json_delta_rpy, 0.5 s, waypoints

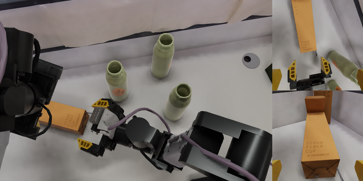R 229 116 90, 48 84 -23, 87 -50 0, 93. L 253 183 275, 33 3 -94, 83 -49 27, 93. Camera 46 18 802, 34 -6 -94, -18 -98 0

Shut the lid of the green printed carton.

{"right": {"position": {"x": -9.3, "y": -20.5, "z": 11.5}, "rotation": {"roll": -0.7, "pitch": 0.0, "yaw": 0.0}, "grip": 1.00}, "left": {"position": {"x": 0.4, "y": -6.0, "z": 2.8}, "rotation": {"roll": -1.1, "pitch": 0.0, "yaw": -0.5}, "grip": 1.00}}
